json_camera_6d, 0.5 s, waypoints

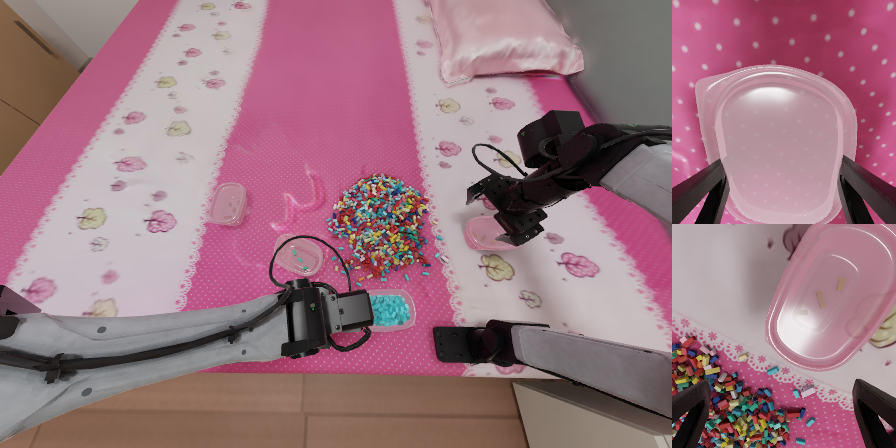R 345 -14 481, 6 31 95, 48 83 -30, 97. L -47 211 487, -2 36 93, 4 93 -36, 75. Camera 552, 0 -40 -92
{"right": {"position": [0.345, -0.014, 0.481], "rotation": [0.876, -0.471, 0.100, 0.478, 0.827, -0.297], "gripper": 0.097}, "left": {"position": [-0.047, 0.211, 0.487], "rotation": [0.999, -0.032, 0.029, 0.040, 0.931, -0.363], "gripper": 0.075}}

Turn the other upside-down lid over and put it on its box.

{"right": {"position": [0.274, -0.042, 0.464], "rotation": [0.589, -0.787, 0.180, 0.805, 0.590, -0.058], "gripper": 0.098}, "left": {"position": [-0.050, 0.180, 0.430], "rotation": [0.884, -0.461, 0.076, 0.451, 0.800, -0.395], "gripper": 0.070}}
